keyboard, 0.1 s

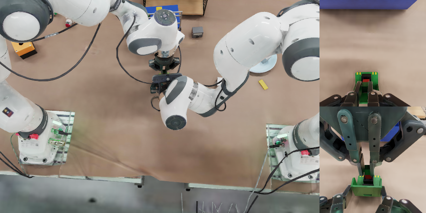R 22 1039 494, -7 64 76, 100 -1 10, 50. L 19 1010 527, 0 100 -2, 99 0 11, 11. Camera 1061, 0 94 34, 100 0 0

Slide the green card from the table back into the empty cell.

R> x40 L> f1 x11
